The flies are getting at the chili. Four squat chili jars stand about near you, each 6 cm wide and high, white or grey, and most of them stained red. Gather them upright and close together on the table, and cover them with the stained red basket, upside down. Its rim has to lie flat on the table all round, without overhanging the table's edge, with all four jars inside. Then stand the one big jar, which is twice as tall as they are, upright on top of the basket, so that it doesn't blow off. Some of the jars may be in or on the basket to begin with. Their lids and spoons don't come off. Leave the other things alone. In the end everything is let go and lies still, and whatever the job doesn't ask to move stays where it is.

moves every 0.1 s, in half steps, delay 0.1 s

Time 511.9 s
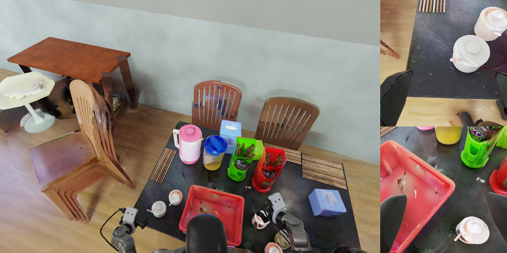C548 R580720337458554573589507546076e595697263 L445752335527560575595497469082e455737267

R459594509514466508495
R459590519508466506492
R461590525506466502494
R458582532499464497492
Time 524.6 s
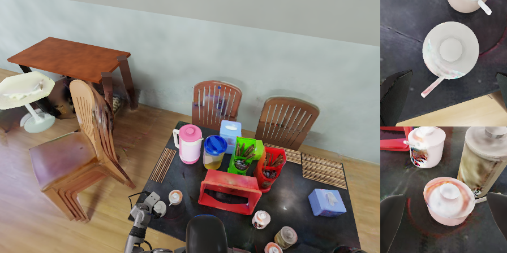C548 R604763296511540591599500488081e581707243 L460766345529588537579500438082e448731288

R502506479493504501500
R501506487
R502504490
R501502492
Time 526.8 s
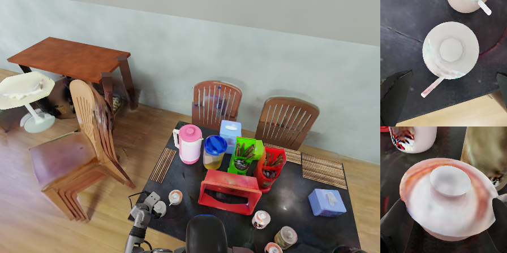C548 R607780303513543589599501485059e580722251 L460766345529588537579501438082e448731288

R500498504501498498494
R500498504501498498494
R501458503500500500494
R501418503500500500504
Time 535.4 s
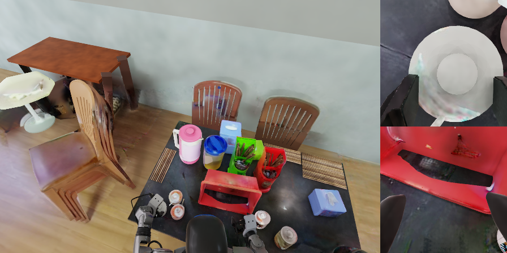C548 R571762338482540590598503518080e582725256 L464780350533584543579501439058e455737289

R650510455495550496500
R624512459495540496500 L498460499
R595510467497530497500 L498420499
R556508476497518497500 L501428503
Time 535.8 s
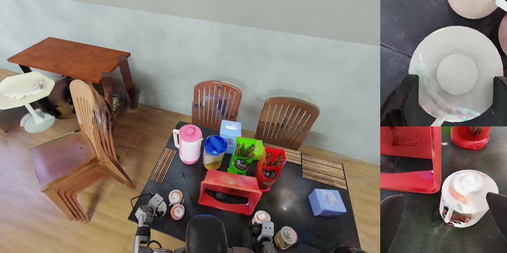C548 R593764332507542590600501492080e581723251 L463777350533584542579500438058e455736289

R531504483496510498500 L501462503
R515502489 L501490503
R513502490 L497494503
R511502489 L496494505
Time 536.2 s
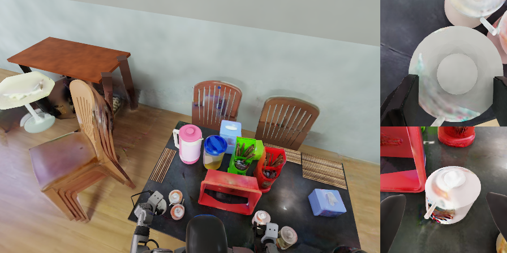C548 R597764331512542590599501487080e580723251 L464771350533584542579500438058e453735289

R510502491 L496494505
R508502492 L497494503
R506502496 L497496503
R503500497
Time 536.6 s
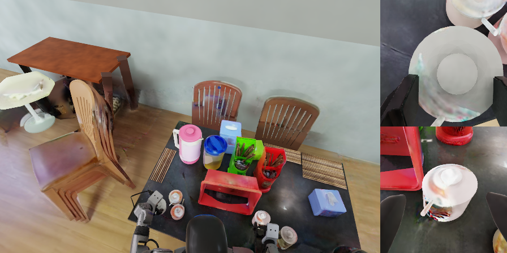C548 R598764330512543589599501486080e581722251 L464771350533584543579501439058e453735289

hold
hold
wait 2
L508472517500506500500
L516444533501512498500
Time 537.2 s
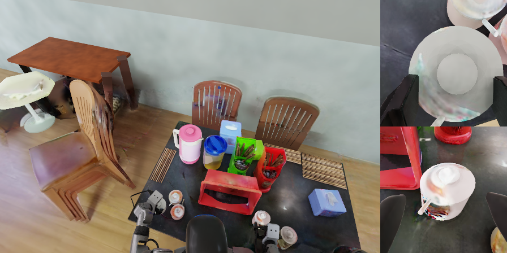C548 R598764330513543589599500486080e581722251 L464769351533584543579501438058e452734291

L539426551501518498500
L558430557497522497500
L585450560494524498500
L597474557494522499500
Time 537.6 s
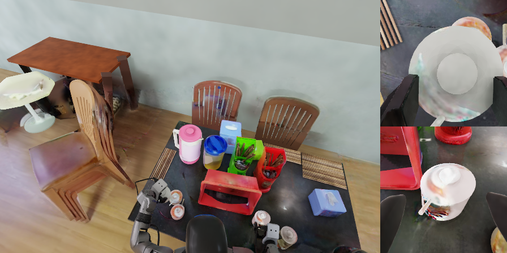C548 R598764330513543589599500486080e581722251 L471755362539582542571503429058e453728303

L612500552494520499500
L617510548498520499500
L617532537500520500500
L616546528502520501500
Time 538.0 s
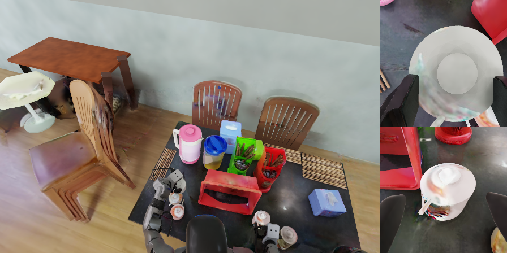C548 R598764330513543589599500486080e581722251 L492753372546581536561500421058e464724315

L584576497498522504500
L552596470497526507500
L521588466499520508500
L516566472498516506500
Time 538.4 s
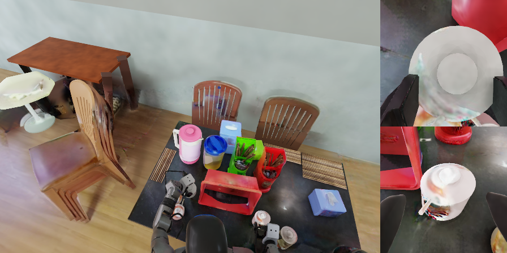C548 R598764330513543589599500486080e581722251 L504767370548583528551499414058e474726316

L511548489500510504500
L511546494501506503500
L510538496
L511526500
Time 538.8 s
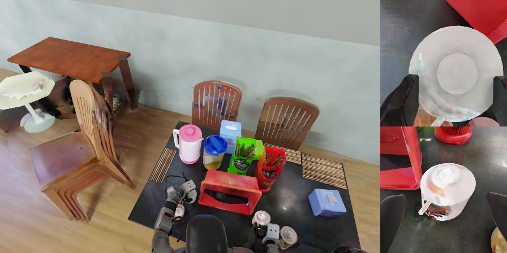C548 R598764330513543589599500486080e581722251 L505776368547584525547500412058e475728315

L512514498
L513504499
L514494502
L514496502
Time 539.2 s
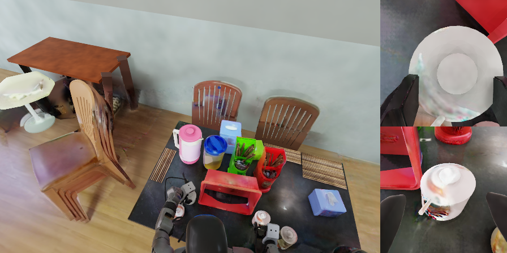C548 R598764330513543589599500486080e581722251 L504780368547585525547500412058e476728315

L515496500
L514496502
L513494501
L508496501
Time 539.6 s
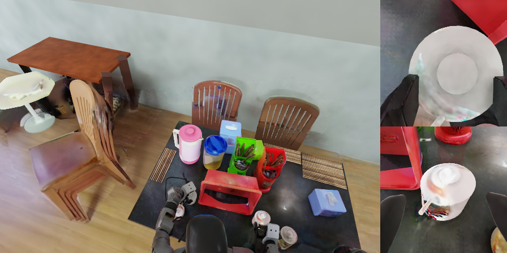C548 R598764330513543589599500486080e581722251 L505780368547584525546501411058e477728315

hold
hold
hold
L502498501501500498519
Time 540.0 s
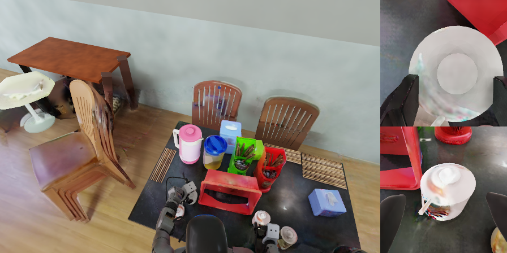C548 R598764330513543589599500486080e581722251 L506779368547584525546501411058e477728315

L500498500501500498519
L500500500498500499512
hold
L495504496
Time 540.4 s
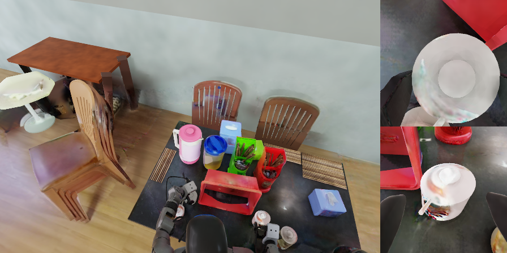C548 R598764330513543589599500486080e581722251 L506779368548584526545502411075e477728315

L500504496
hold
R502522516500506500500 L492482494
R503542529500514500500 L488460493
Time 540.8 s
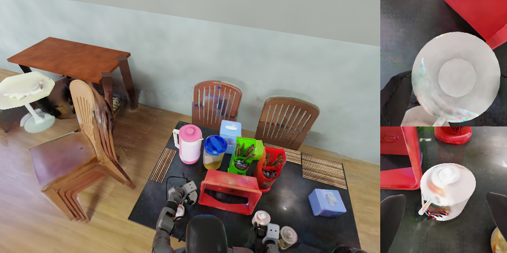C548 R598764330513543589599501486080e580723252 L506779368548584525546501411075e476728315

R506562537498512499500 L487432494500498496500
R507568534494508498500 L485418496499494491500
R509568534496502498494 L492434508497480477494
R508566536496500498494 L500456520494468463494
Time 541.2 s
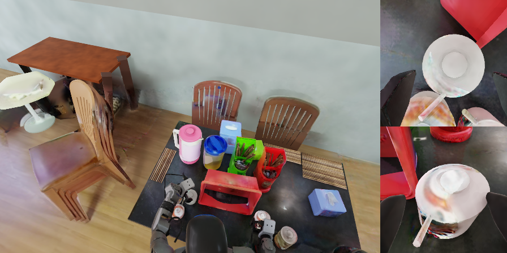C548 R599771337517542589598502480080e579730258 L504769367550583525547499412075e472728314

R505546519496500498488 L507472529492460453488
R500526504496500498488 L506478533492458453488
R494510498498498499488 L505478535492456453488
R494506499500498500488 L504476536492456453489
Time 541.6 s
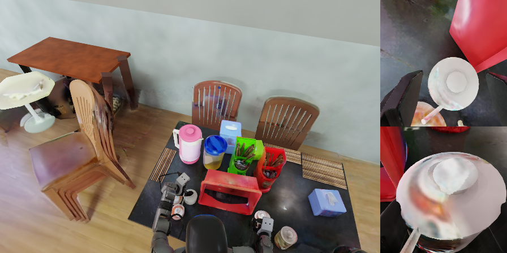C548 R601779341520543588598500478065e578734265 L505762372562571534562483423061e473729314

R493504501500498500488 L503480529492466462493
R493504501500498500488 L501484524493474471500
R493504501499498502494 L500488515498486484500
R495504502499498502494 L502494505499494493500
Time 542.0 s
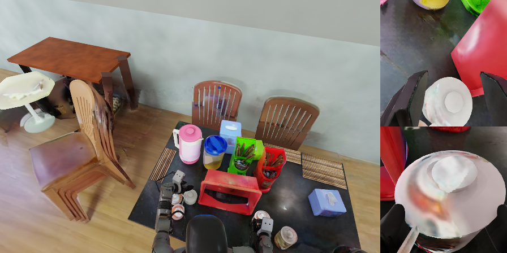C548 R601780341519543588598500479058e578735265 L505759377568556547571463441051e475729314

R496502500499500502494
R498502499499500502504
L504498502
R498462499 L504498502
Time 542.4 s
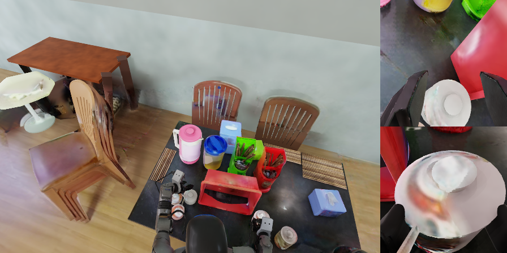C548 R600780342519543588598500479058e578734265 L505759378568555548572461442051e475729314

R498422499
R500426504
R503444519510500498500
R505474513507502499500
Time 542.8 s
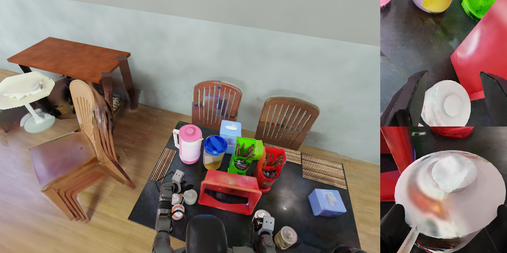C548 R599773340517546587598501481058e581730261 L505759378568555548572461442051e475729314

R509480510506502496500
R509480510508502497500
R509480510506502496500
R507484509505500498500
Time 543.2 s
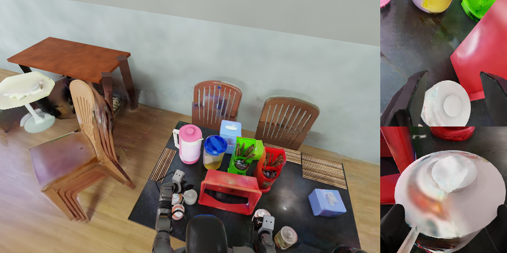C548 R599772341517546587598501480058e581730261 L505759378568555548572461442051e475729314

R504490506
R501496503
hold
hold
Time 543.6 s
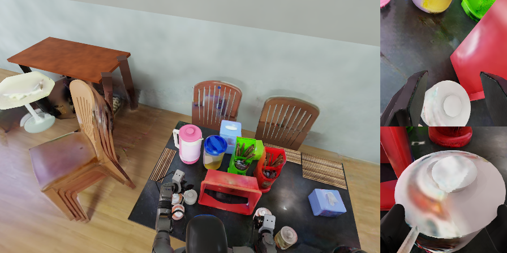C548 R600770342518544588598500480058e581730261 L505759378568555548572462442051e475729314

hold
R467500486500486500500
R436502471498474499500
R393502471498456499500
R364504481499448502500
R351502497501444503500
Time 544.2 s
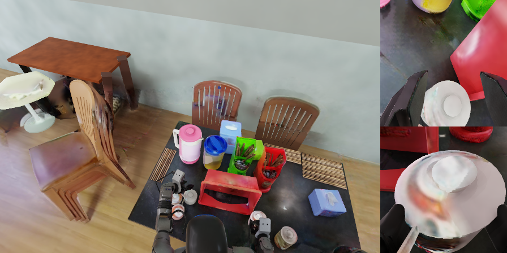C548 R589770337504545589600500495058e581728257 L505759378568555548572462442051e475729314

R349502507502442501500
R348504514500442500500
R350506516500442500500
R350506516499442502500
